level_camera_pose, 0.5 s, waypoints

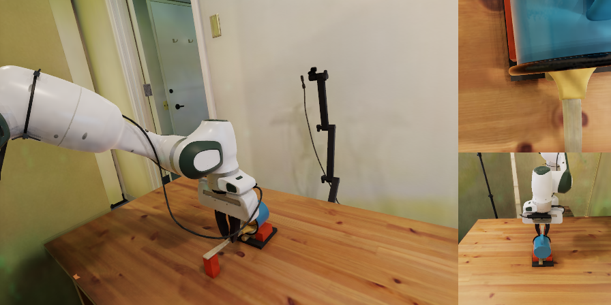R -58 439 609, -3 100 -3, 73 0 -68, 23. Camera 506, -4 29 96, 99 13 0
R486610402497600497573500432023

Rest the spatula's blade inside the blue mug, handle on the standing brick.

R485596401497600497573500432065
